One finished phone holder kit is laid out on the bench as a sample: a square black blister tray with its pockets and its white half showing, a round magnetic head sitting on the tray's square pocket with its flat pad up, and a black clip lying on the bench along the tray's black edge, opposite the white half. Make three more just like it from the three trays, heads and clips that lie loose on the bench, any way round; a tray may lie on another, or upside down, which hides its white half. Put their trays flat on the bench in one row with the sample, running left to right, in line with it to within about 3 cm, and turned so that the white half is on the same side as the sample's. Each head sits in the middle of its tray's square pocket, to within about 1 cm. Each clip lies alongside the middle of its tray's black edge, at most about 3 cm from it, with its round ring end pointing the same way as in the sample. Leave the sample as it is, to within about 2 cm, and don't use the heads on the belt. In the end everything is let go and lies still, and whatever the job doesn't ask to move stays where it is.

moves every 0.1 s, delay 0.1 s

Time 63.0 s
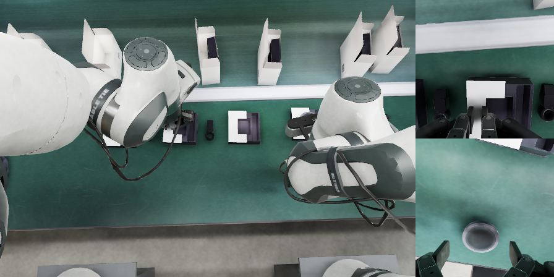C574 R569709278506596472598500520082e581545237 L481710316499600500600501496014e447554252

L504506504
L503501504
L503499503
L502499503
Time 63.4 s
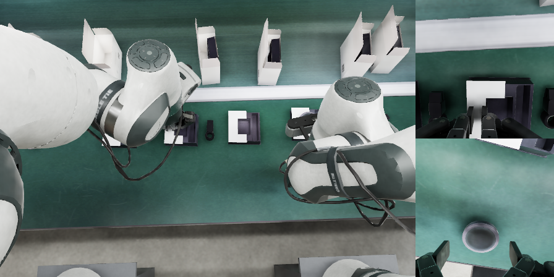C574 R569709278506596472598500520082e581545237 L481712317499600499600501497014e448555255

L502499502
L502499502
hold
hold
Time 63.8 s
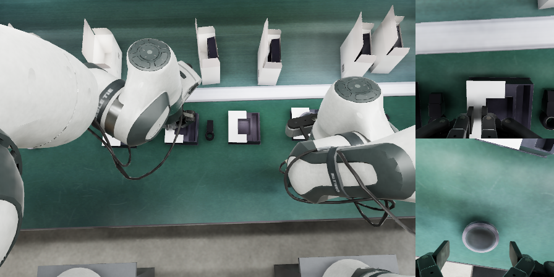C574 R569709278506596472598500520082e581545237 L482712317499600499600501497014e448555255

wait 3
R500502501 L500502499
R500504502 L500504499
R500509502 L500504499500500500528
R499515503 L500502499500500500528
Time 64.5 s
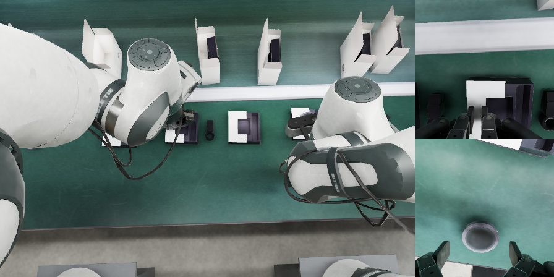C574 R570709278506596473598500520082e581545237 L482712317500600500600500498014e448555255

R499519503 L500499499500500500528
R499522504 L500496499500500500520
R499520504 L499486498500500500510
R499517504 L499477497
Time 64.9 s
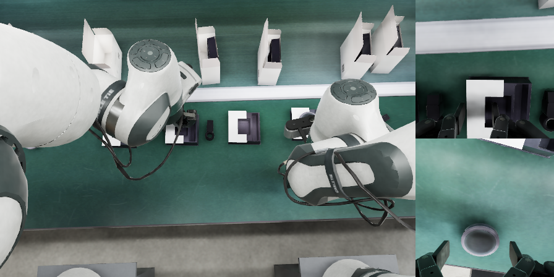C574 R569711278507596472598499521082e581545240 L482713317500600499600500498041e448556255

R500514503 L492468497
R501511503 L485462495
R502509503 L466466492499503500540
R502509503 L448473490499504500540
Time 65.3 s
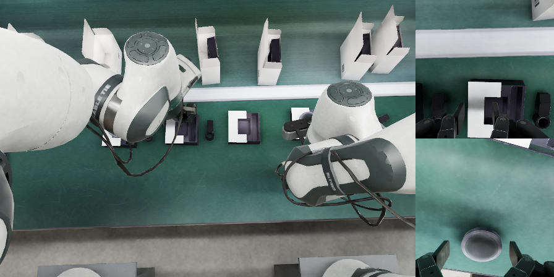C574 R569713278506596472598500521082e581547243 L482707319500600501600500499042e446553252

R502508504501501500460 L423483487498505501538
R502506502501501500460 L406490485498506501529
R501504501500501500460 L398494484498506501520
R500501501500500500468 L397495484499506500511
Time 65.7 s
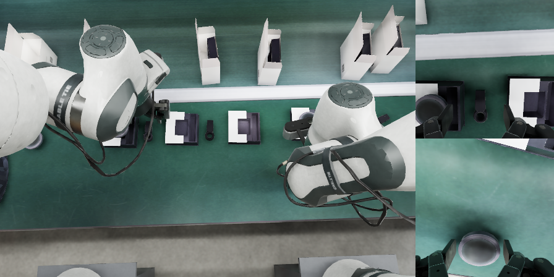C574 R570715278506596473598499520062e581547245 L462704319500600500600500497076e440550247

R499496501500500500478 L400495485500507500500
R499492502500500500482 L402496485500507499500
R496483505501497501482 L404496486500507499500
R493474508501495501482 L405497486501507499500
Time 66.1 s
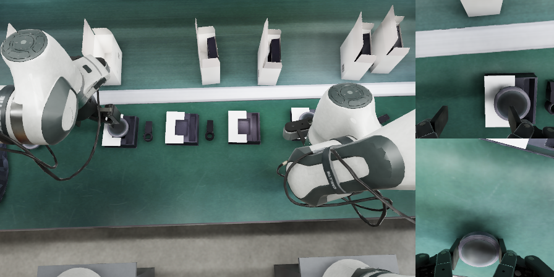C574 R570715278506596473598499520054e581547245 L431704316499600499600501494082e432548244

R481470519501486501490 L408499487501507499500
R470469528502477502490 L411502487501507499500
R453473542502465502490 L425510489500507499500
R443479552502456501490 L437518493500506499500
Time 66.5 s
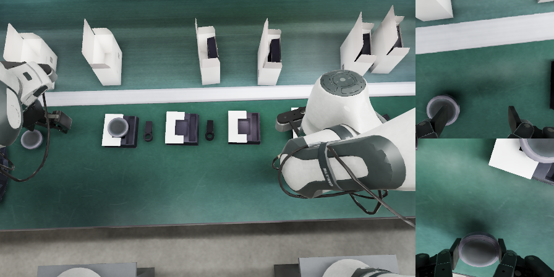C574 R565709285509597476595500532054e580546242 L403704313500600500600500491082e425548244

R436483560500450500490 L458520497499505499500
R433488564498448499490 L474520499499505500500
R435494563495450498490 L488514500499504500500
R439498560494453497490 L495508500499504499500
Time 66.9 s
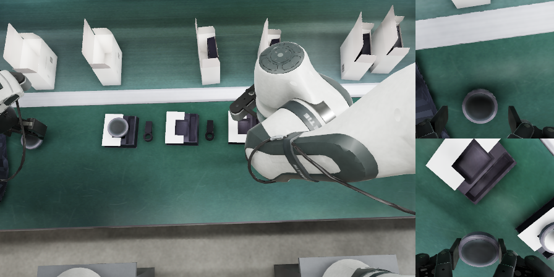C574 R547703302519597487570496572054e575548245 L390708311499600500599501489082e420551248

R451505548493462497490 L497504500500504499500
R461511538494470497490 L498501499500503499500
R475517522494480498490 L499500498500503499500
R485521512495488499490 L499500498500503499500
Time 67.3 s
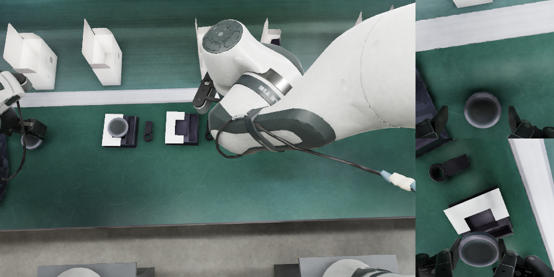C574 R533704317525597493540497592054e570554257 L389710312499600500599501488082e420552250

R492518504496493499490 L499500498
R496513501497495499490
R497506501498496500490
R497500501499497500490
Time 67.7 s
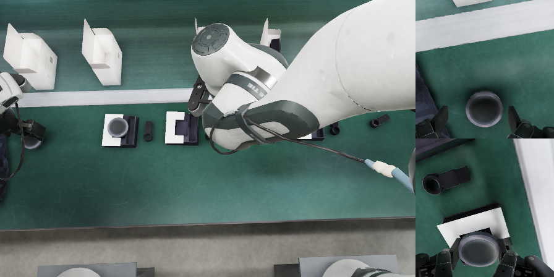C574 R531710318527596491534499594054e568559263 L389710311500600500599500486082e419552250

R497497501499497500490 L502500499
R497497501499497500490
R497497500499497500490
R497497500499497500490
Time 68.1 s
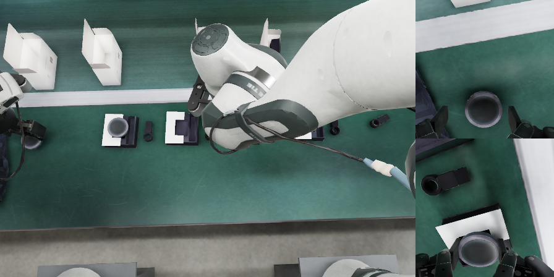C574 R531710319527596491534499594054e568559264 L389710312500600500599500485082e419552250

R498498500
R499498499
R500498499
R500499498
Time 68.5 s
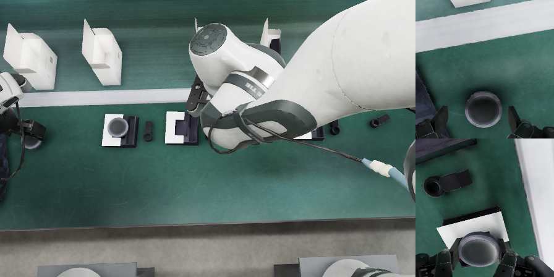C574 R530710319527596492532499595054e567559264 L389710312500600500599500485082e419552250

R500499499
hold
hold
hold
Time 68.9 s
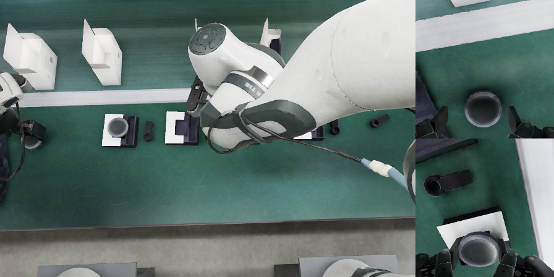C574 R530710319527596492531499595054e567559264 L389710311500600500599500485082e419552250

hold
hold
R500499497
R500499494
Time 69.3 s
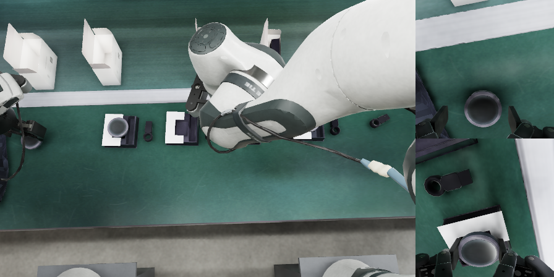C574 R530710319527596491532500595054e567559264 L389710311500600500599500485082e419552250

R500500495
R501500495
R501500496500500500523
R502499496500500500523
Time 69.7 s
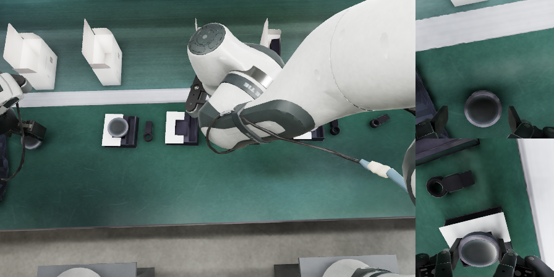C574 R530710318527596491531500595054e567559263 L389710311500600500599500485082e419552250

R502497495500500500522
R502495495500500500513
R503486494
R503477494
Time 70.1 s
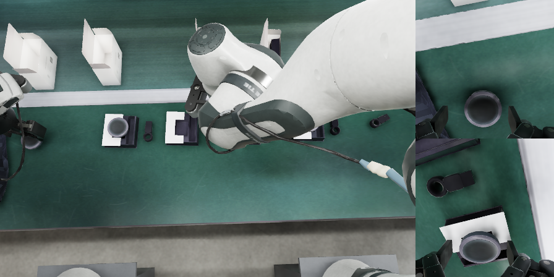C574 R530710318527596491532500595076e567559263 L389710311500600500599500485082e419552250

R510470495501501501500
R516466495502503501500
R534474495504507502508
R552482496505511503508
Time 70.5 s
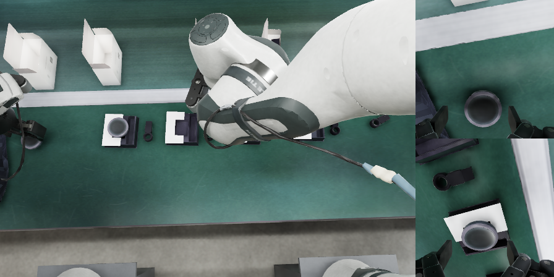C574 R531703318526596490534500594078e569556259 L389710311500600500599500485082e419552250

R575493496507516505505
R589500497509520506500
R597504496509522507500
R599504494509523508500
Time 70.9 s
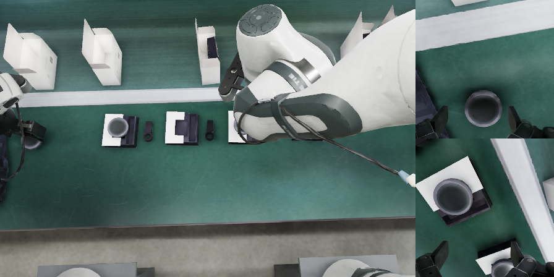C574 R551701320522597491548497587085e576551253 L389710311500600500599500485082e419552250

R597504494509524508500
R595503494509524508500
R593503494509524508500
R591503495509523508500
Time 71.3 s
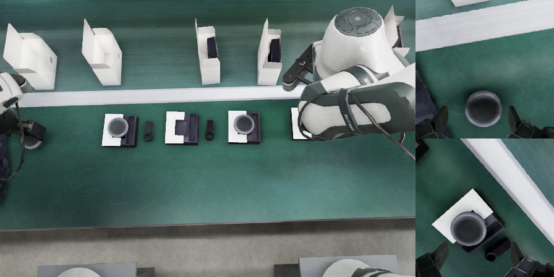C574 R581703321513599493569496572085e585549250 L389710311500600500599500485082e419552250

R587507496508522508500
R584510497507521507500
R569517498505518506500
R555524499504514504500
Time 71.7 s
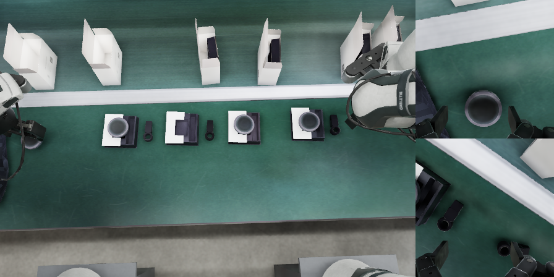C574 R608704320504600497584499554085e592549250 L389710311500600500599500485082e419552250

R534523502503509503500
R519519505502505501500
R509513506
R504508506
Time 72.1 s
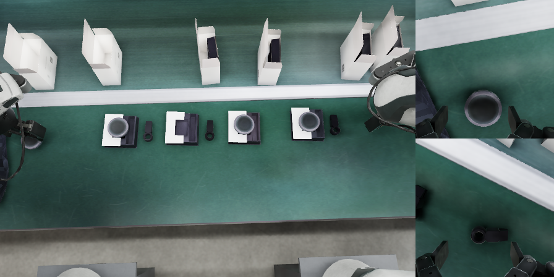C574 R619709319500600498589501545085e597551253 L389710311500600500599500485082e419552250

R503504506
R502503505
R502503504
R502503504
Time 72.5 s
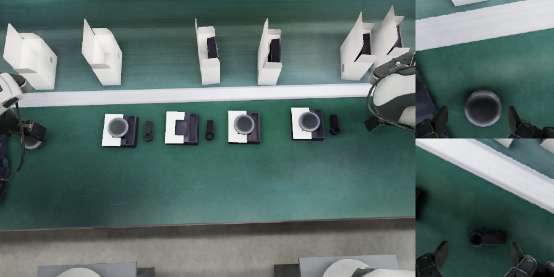C574 R619710320500600498589501545085e598552255 L389710311500600500599500485082e419552250

R502503503
R501503501
R500502501
hold
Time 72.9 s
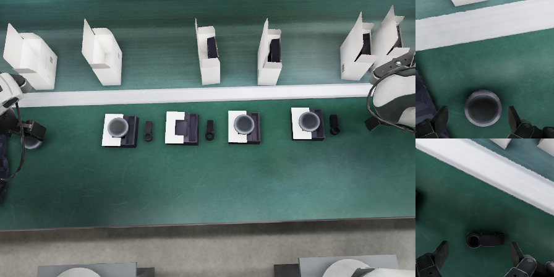C574 R620711321501600499590500544085e598552255 L389710311500600500599500485082e419552250

hold
hold
hold
hold
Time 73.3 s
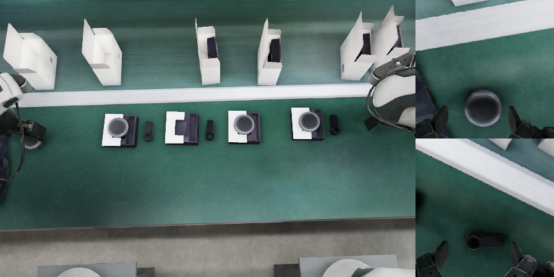C574 R620711321500600499590500544085e598553256 L389710311500600500599500485082e419552250

hold
R502499500 L501500499
R503499501500499500500 L503500498
R505501503 L503502498
R506503505500497500500 L504504498
R505508505 L502508499
R504513504500497500500 L501512501
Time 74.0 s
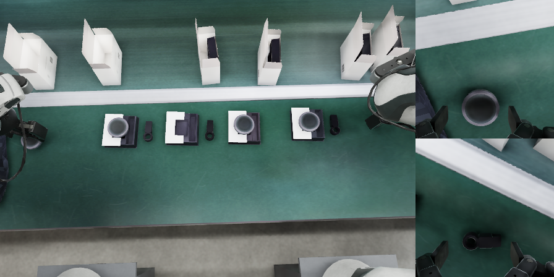C574 R621711322501600500590500544085e599553256 L390710311500600500599500485082e419552250

R502515502 L500514502
R502515501 L499517503
R501512501 L499517504
R502508501 L499515506
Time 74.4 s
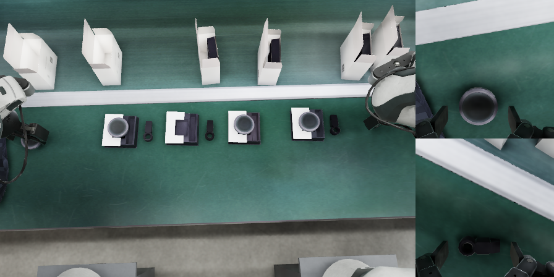C574 R621714323500600500590500545085e600555259 L390712309501600498599499486082e419552250

R502505500 L499513506
R501503499 L499511506
R501502499 L498510507
R501502499 L498509507
